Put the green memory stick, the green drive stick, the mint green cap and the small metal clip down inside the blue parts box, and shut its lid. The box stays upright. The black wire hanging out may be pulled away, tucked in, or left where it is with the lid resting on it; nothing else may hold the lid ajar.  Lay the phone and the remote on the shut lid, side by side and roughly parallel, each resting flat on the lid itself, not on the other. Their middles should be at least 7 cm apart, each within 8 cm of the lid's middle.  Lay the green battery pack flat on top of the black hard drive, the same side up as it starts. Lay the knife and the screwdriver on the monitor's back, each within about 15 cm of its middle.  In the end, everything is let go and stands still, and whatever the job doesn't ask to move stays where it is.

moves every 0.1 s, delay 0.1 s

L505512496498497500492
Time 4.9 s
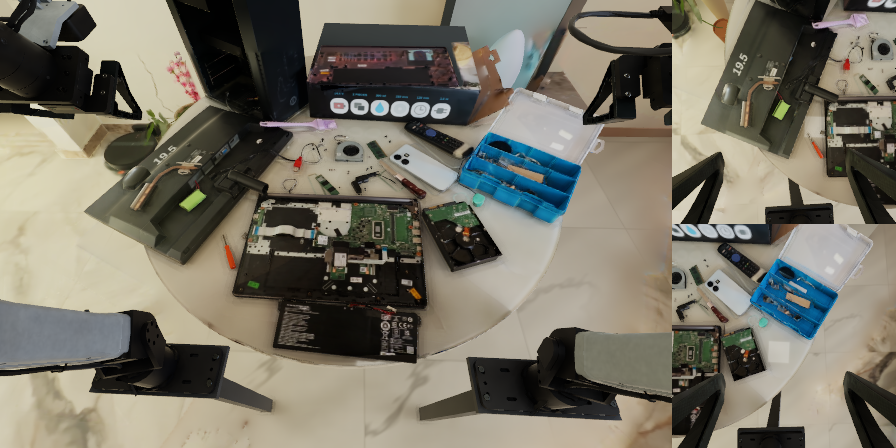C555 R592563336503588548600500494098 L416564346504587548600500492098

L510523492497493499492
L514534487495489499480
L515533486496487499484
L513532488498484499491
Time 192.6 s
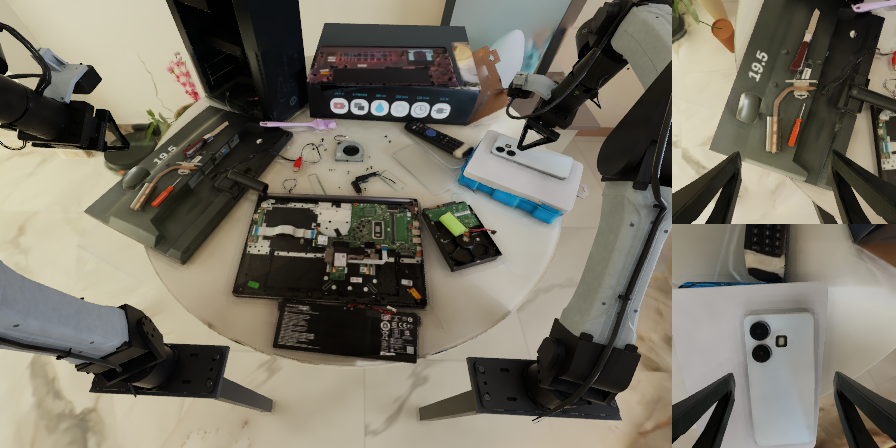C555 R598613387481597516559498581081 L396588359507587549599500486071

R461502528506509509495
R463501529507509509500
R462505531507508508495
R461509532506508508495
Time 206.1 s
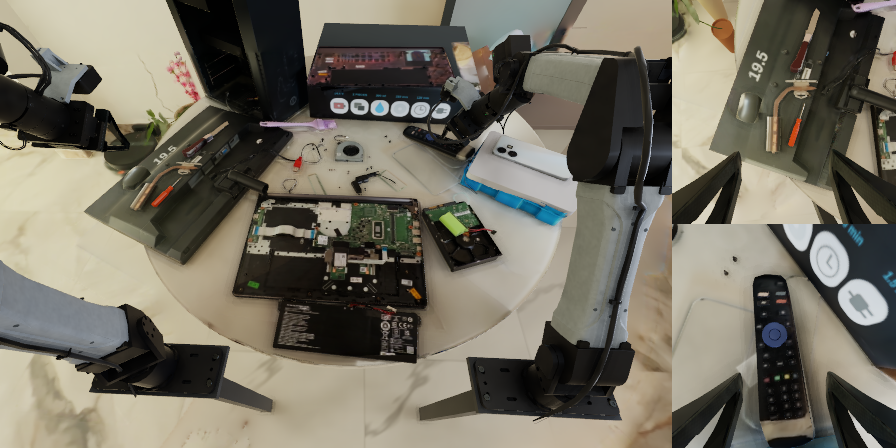C555 R566625404467584542567490573069 L396588359507587549599500486071

hold
hold
hold
hold
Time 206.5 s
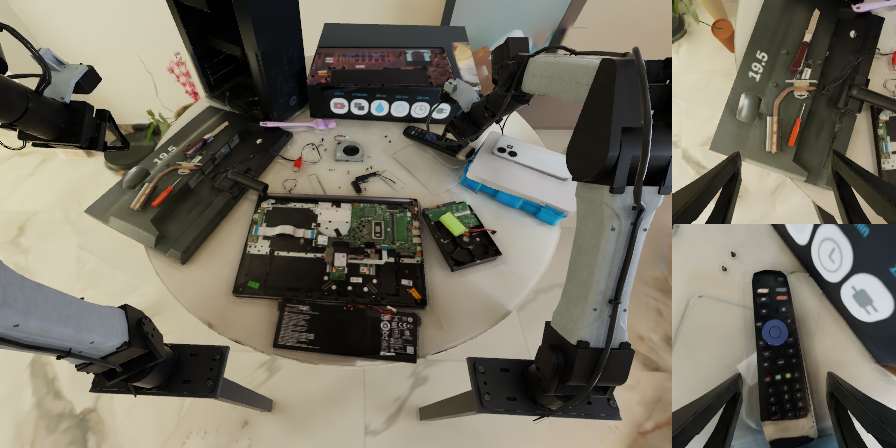C555 R567626404467585542568490573069 L396588359507587549599500486071

R497503503501497500500
R494507505501495500500
R491511508501492500500
R488509510502490501500
R488505510503491501500
R489502507503492501500
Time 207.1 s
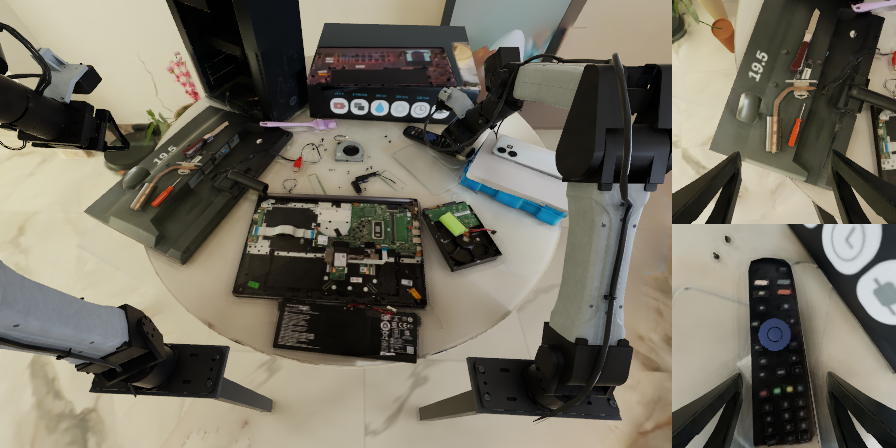C555 R565632406466586539565491576069 L396588359507587549599500486071

R491502505503493501500
R493503505503495501500
R494499505503495502500
R495496505503496502500
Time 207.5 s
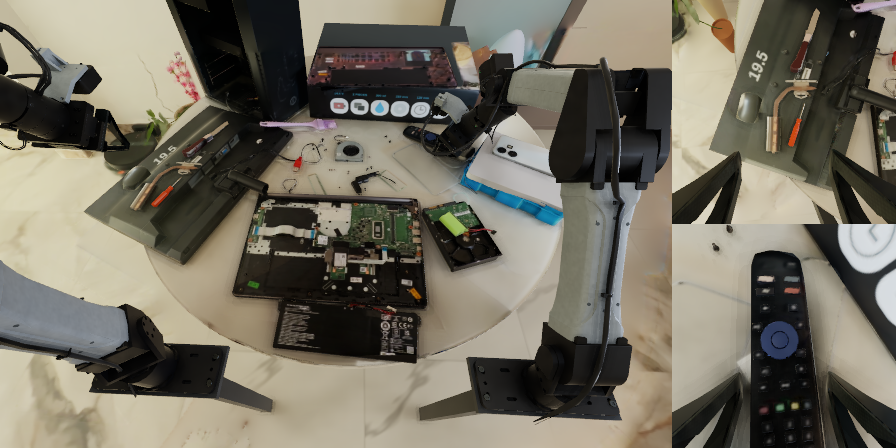C555 R565635406466586538563491577069 L396588359507587549599500486071

R494495503503496502500
R495494504503496502500
R495494503503496501500
R495494502502497501500
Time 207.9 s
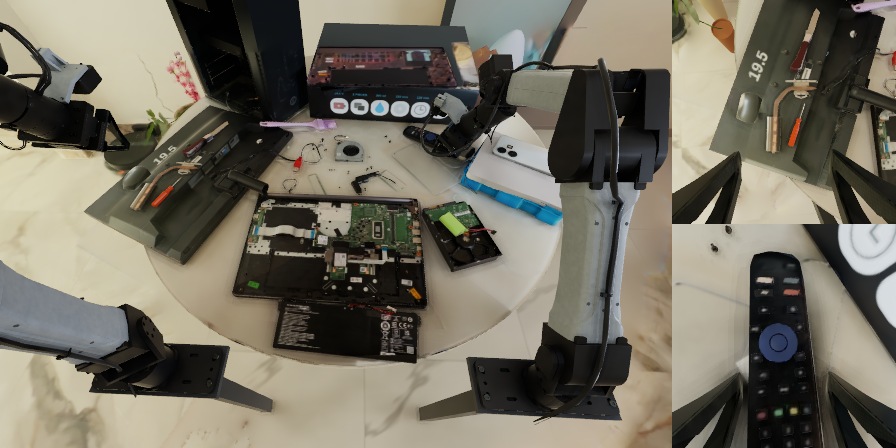C555 R564635406465585538562491578069 L396588359507587549599500486071

R496495502502497501460
R497495502502498501460
R498495502502499501460
R499496502501500501460
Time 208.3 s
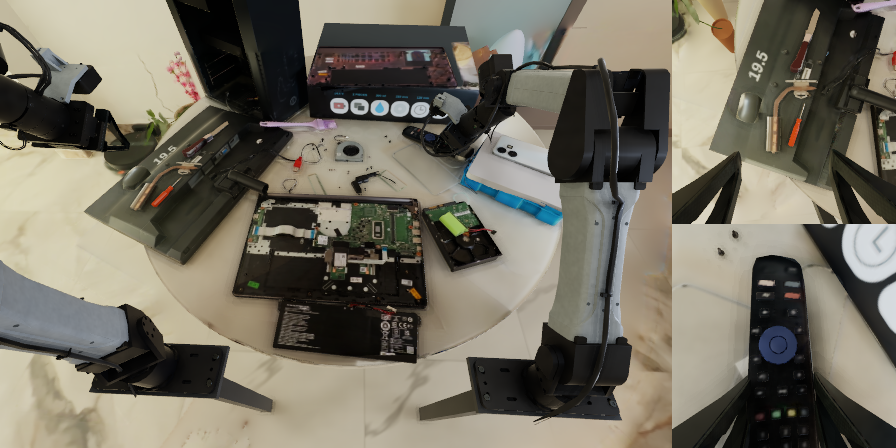C555 R564635406463585538560490579047 L396588359507587549599500486071

R499496502501500500460
R499496502501500500460
R494494501
R489493500
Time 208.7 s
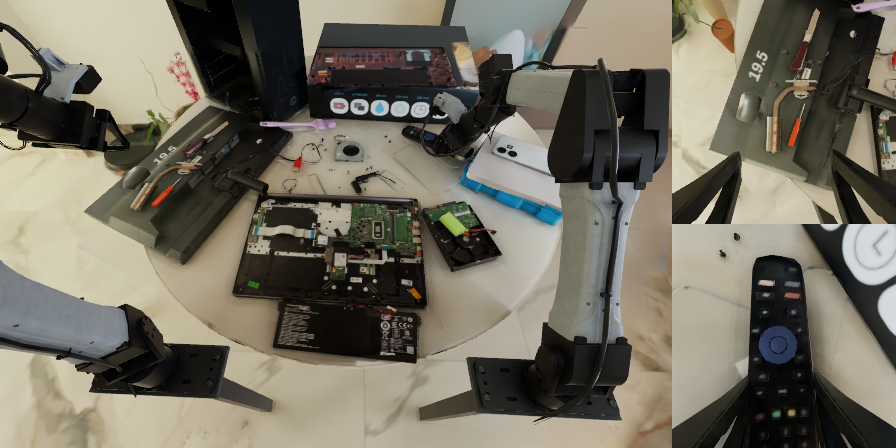C555 R563635407463585538560490579047 L396588359507587549599500486071

R490483500
R494472500
R500457501
R504446501501503500490
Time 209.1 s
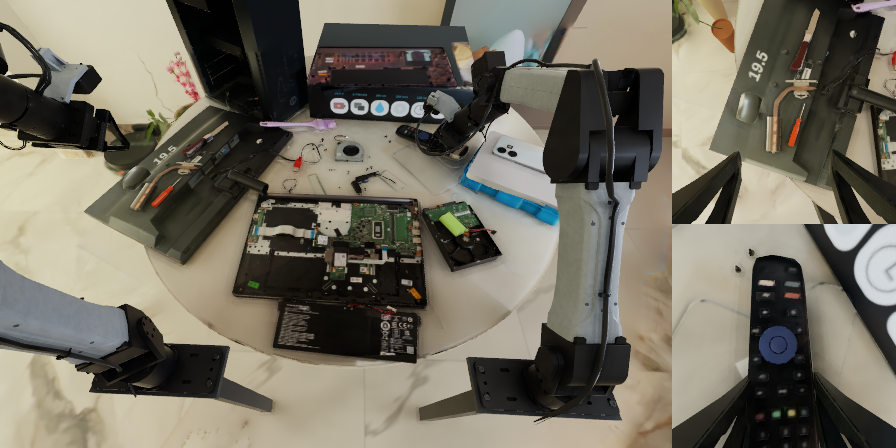C555 R559631407462585537558490581047 L396588359507587549599500486071

R505447498500503500490
R505452495500503500490
R505465492499503500490
R505474492499503500490
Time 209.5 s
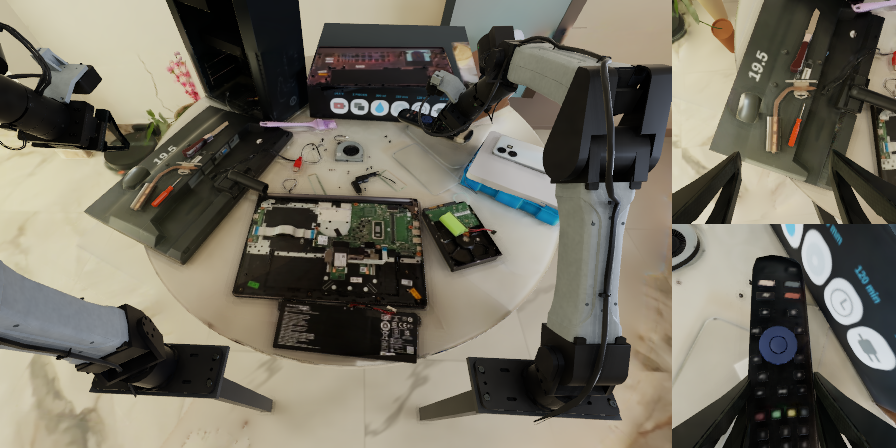C555 R559622408462584538558490581047 L396588359507587549599500486071

R505479494500503500490
R505479496501503500490
R505478498502503500490
R505478499502503500490
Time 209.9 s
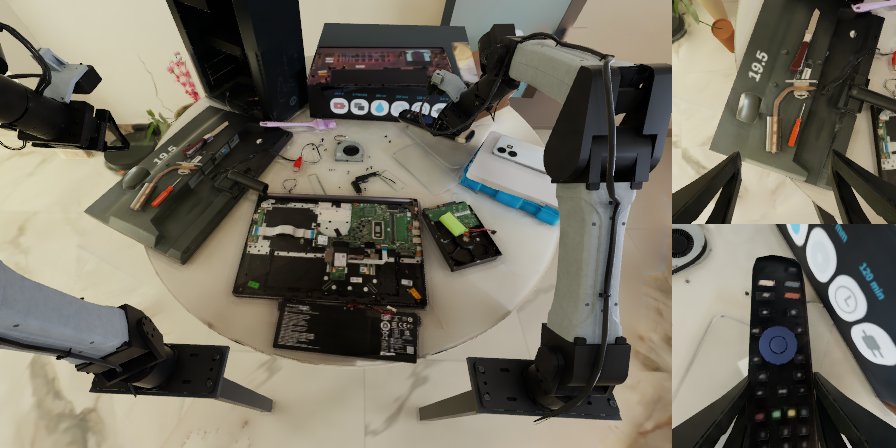C555 R559621407462585536558492581047 L396588359507587549599500486071

R504480500502503500490
R503485501
R502494501
R502501500
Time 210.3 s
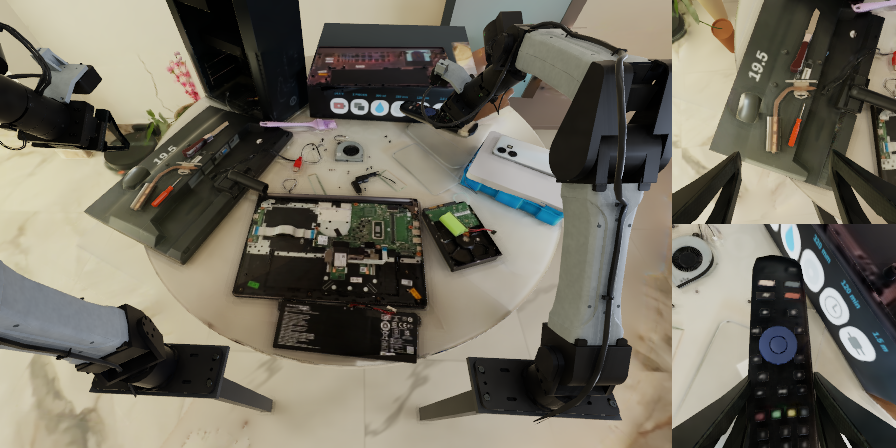C555 R559615407462584539559490580047 L396588359507587549599500486071

R502505499
R501505500
R501504500
R501504500
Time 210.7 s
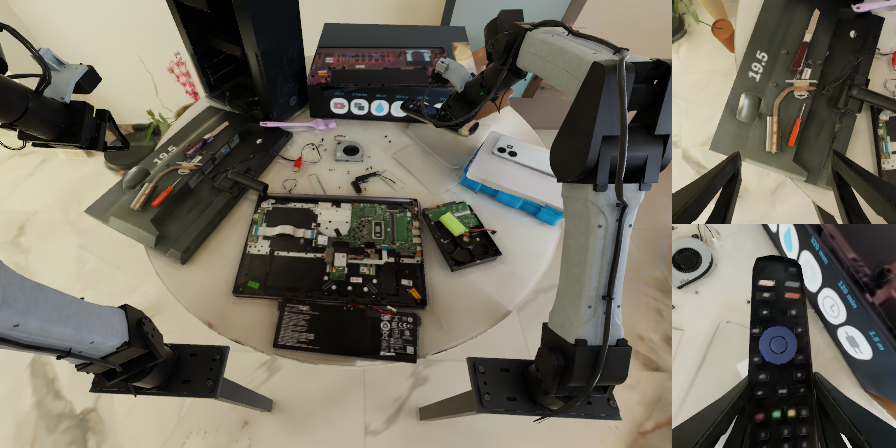C555 R560615407463584539560490580047 L396588359507587549599500486071

R500504500
R500504500
R500504500
R500504500
R500503500
R500503500
R500503500
R500503500
R500503500
R500503500
R500503500
R508500491
R516496482499499501490
R525494471498499501490
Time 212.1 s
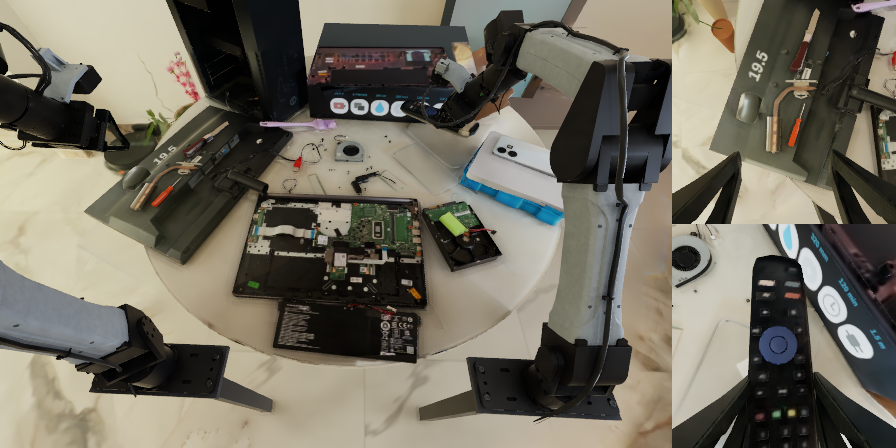C555 R561618405463586536560492579047 L396588359507587549599500486071

R530481468
R529472468503497502490
R526473468504496503490
R524480467503495504490
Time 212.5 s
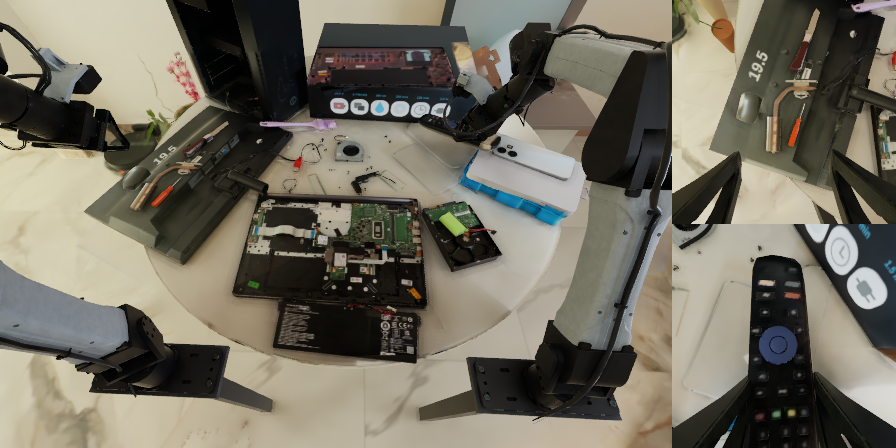C555 R572616395464586535562494578047 L396588359507587549599500486071

R524488462500495504490
R514491473501495503490
R514491472501495503490
R514490469501495503490
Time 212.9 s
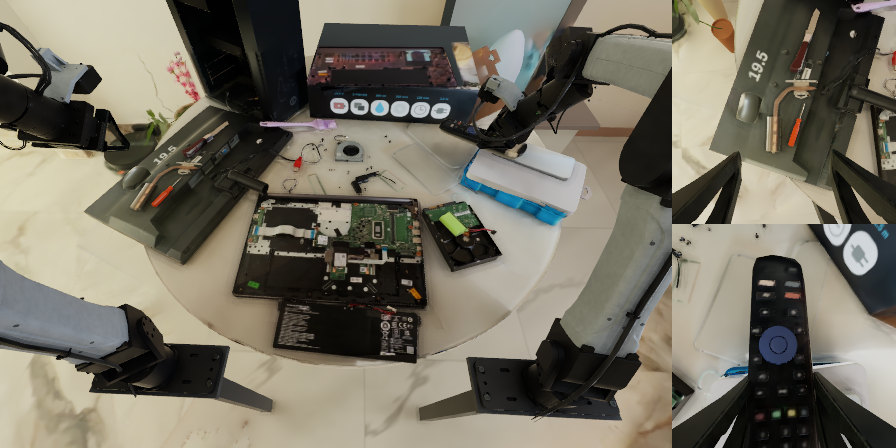C555 R581615386463586534562496578047 L396588359507587549599500486071

R519490462500495504490
R514489472501496503490
R516490471500496503490
R514493468500495504490
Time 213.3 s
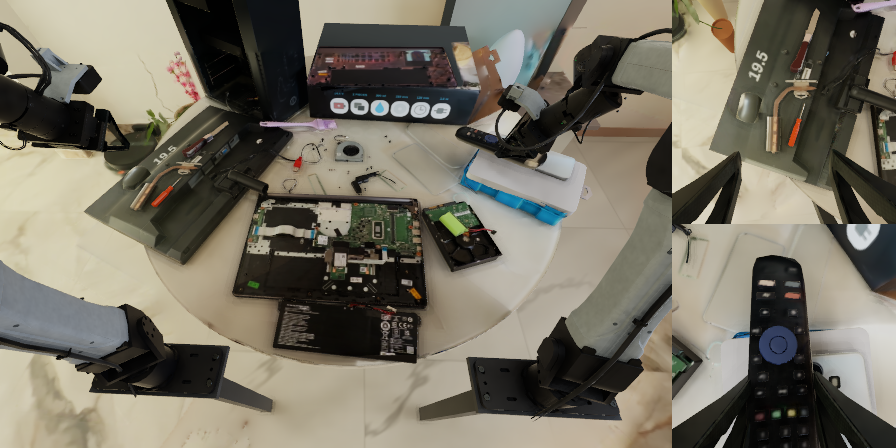C555 R589614379462586534562496579047 L396588359507587549599500486071

R514494464499494504490
R510493469499495504490
R507496475500496503490
R502500477500496504490
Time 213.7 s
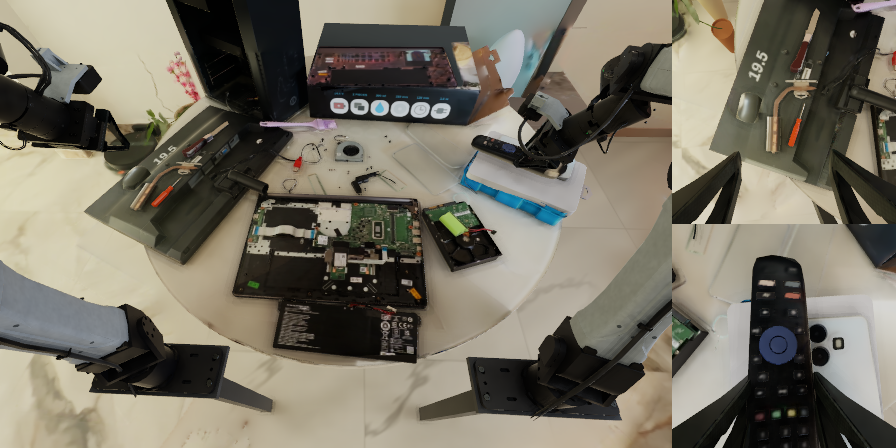C555 R596615371461586532561497579047 L396588359507587549599500486071

R500503477499496504490
R499500483500496504490
R498500488501497503490
R494501491501497504490
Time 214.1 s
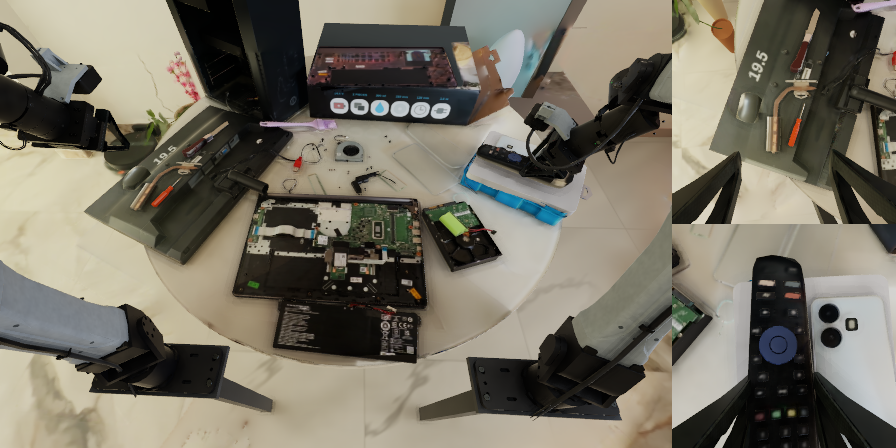C555 R598617367460586531559499581047 L396588359507587549599500486071

R492503492501497504490
R492501494501498503490
R493502495502498503490
R494504495501498503490
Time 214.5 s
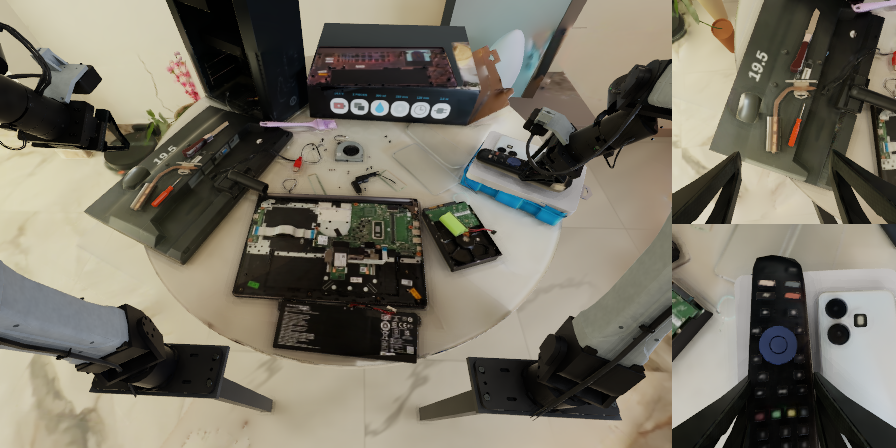C555 R597620366459586530558499581047 L396588359507587549599500486071

R493505495501498503490
R494502496501499503490
R494501495501499503490
R494499495500499504490
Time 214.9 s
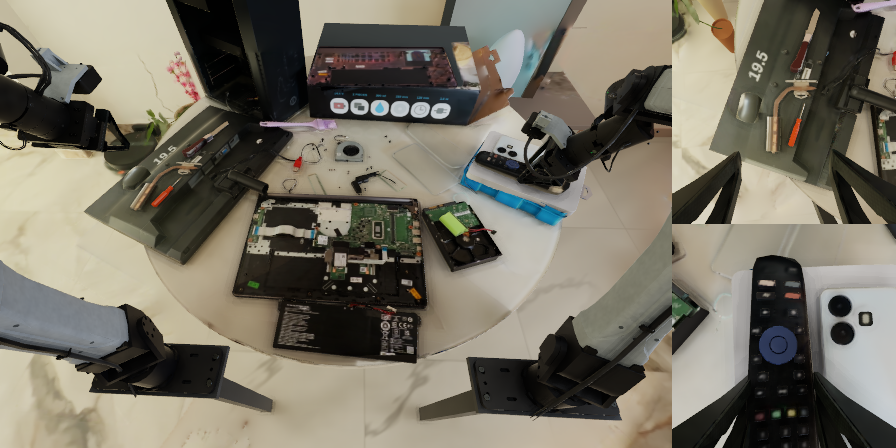C555 R597621366460586531558498581047 L396588359507587549599500486071

R494498495500499504490
R493498495500499504490
R493498495500499504490
R494498495500499503490
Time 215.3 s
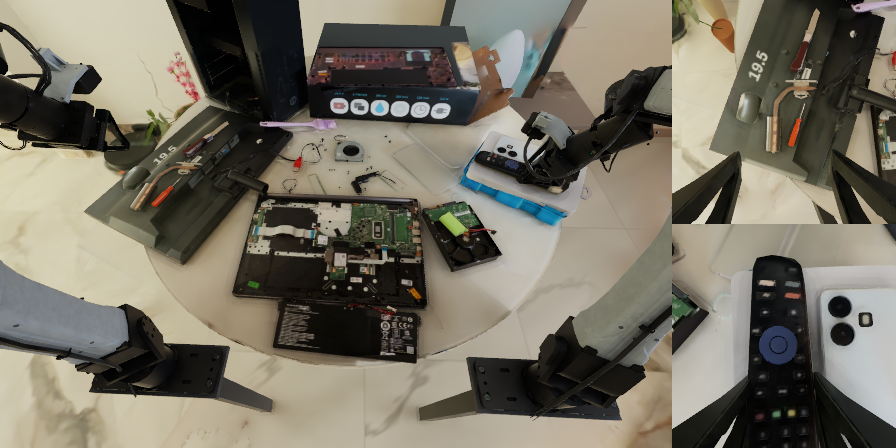C555 R597621367459586531558498581047 L396588359507587549599500486071

R495499495
R496499496
R497500496
R498500497
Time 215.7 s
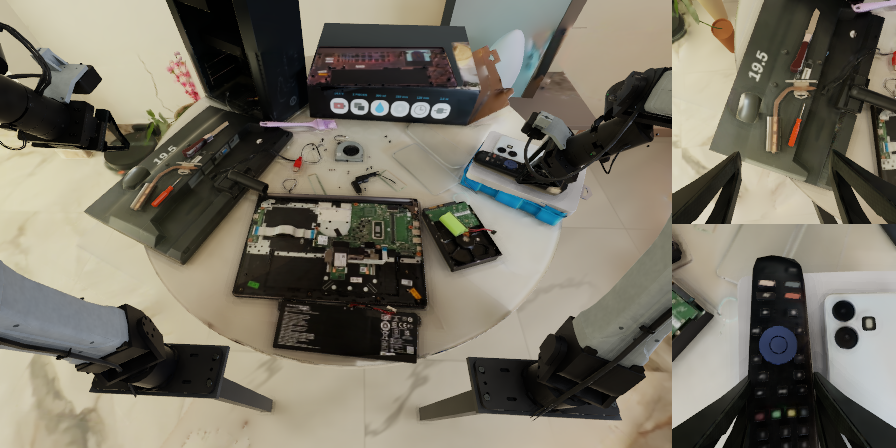C555 R596621366457585531557499582047 L396588359507587549599500486071

R499500497
hold
hold
R500497498
R500494499
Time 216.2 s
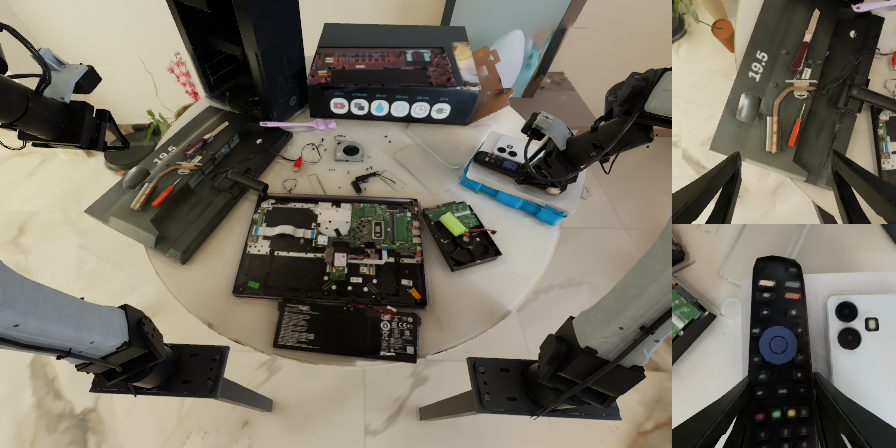C555 R595621365457585531557500582047 L396588359507587549599500486071

R501494500
R501494502
R502494504501500499514
R503494504502500499513
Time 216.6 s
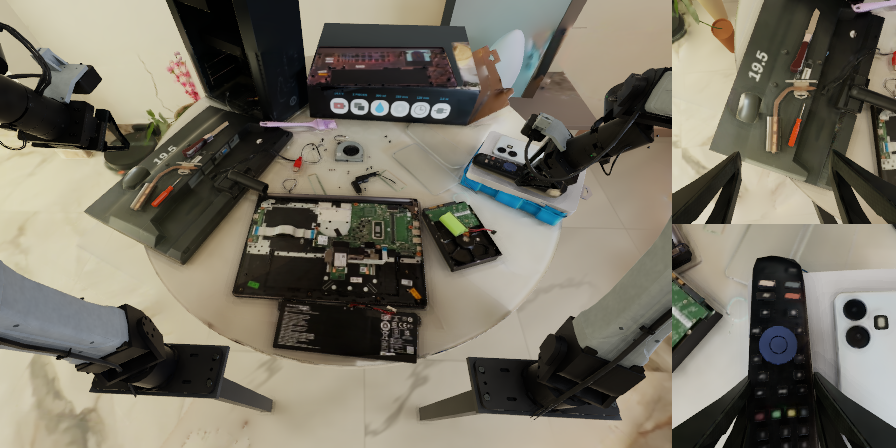C555 R595621364456585529557502582047 L396588359507587549599500486071

R503494505502500499512
R504494506502500498500
R504494506503500498500
R504496505
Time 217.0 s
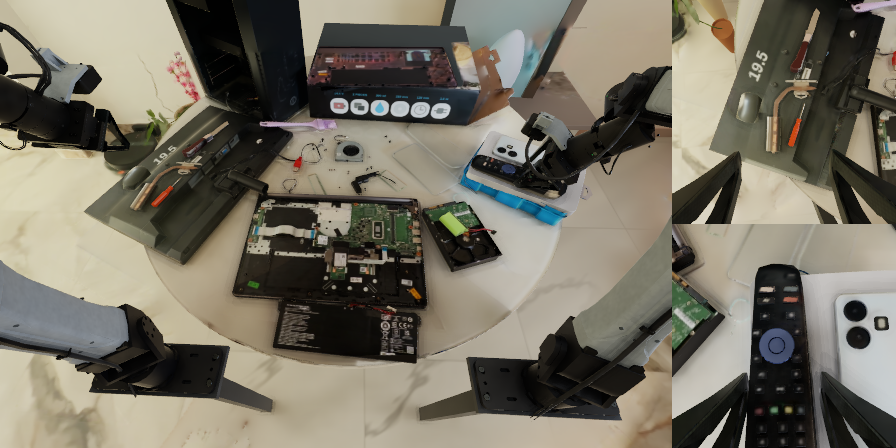C555 R595619365455585530557502582059 L396588359507587549599500486071

R503489502501501498500
R502480500501502499500
R503475493500510499505
R502475484499517499505
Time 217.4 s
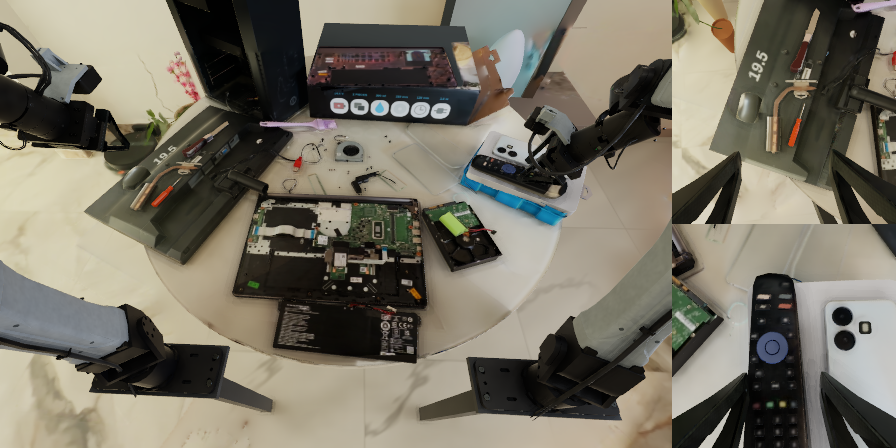C555 R595614365457584532558499581061 L396588359507587549599500486071

R502479477497524500508
R503486474495528500505
R506490476495530500507
R508491478495531500505
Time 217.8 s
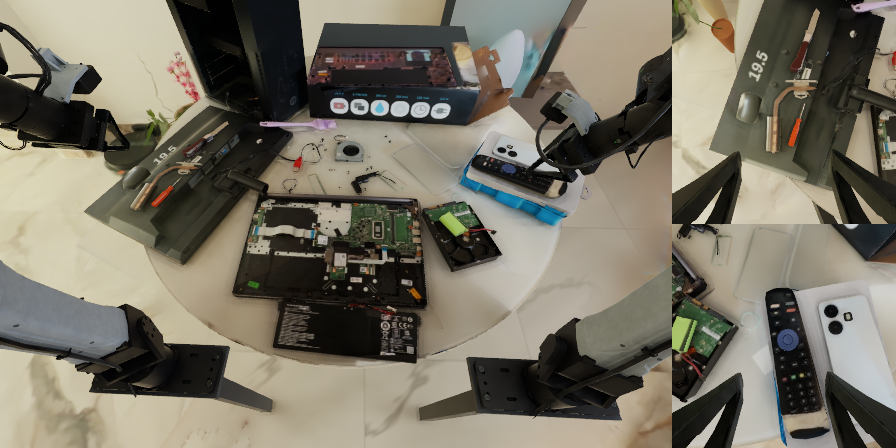C555 R594605357464584541574499567070 L396588359507587549599500486071

R509490479495532500508
R510490479496532499505
R510490479496532499507
R509491478495532500505
